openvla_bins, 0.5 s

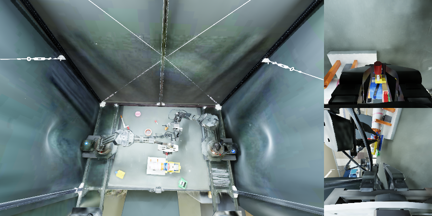R 124 261 1140, -14 98 -15, -18 13 98, 12. L 40 366 1088, -3 61 79, 100 7 -2, 13. Camera 1252, 3 -43 -90

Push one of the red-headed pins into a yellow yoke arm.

128 128 127 128 128 128 44 127 133 138 128 128 128 0
